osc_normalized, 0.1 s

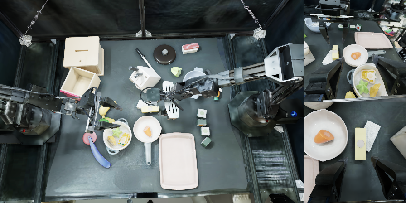R 32 -60 52, -3 48 -88, 100 7 1, 49. L -29 97 143, -14 -94 -32, -98 10 16, 60. Camera -236 -19 891, 33 -2 -94, -4 -100 0

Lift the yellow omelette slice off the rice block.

[-0.001, -0.003, 0.000, 0.000, 0.000, 0.000, -0.62, 0.000, 0.000, 0.000, 0.000, 0.000, 0.000, -1.00]
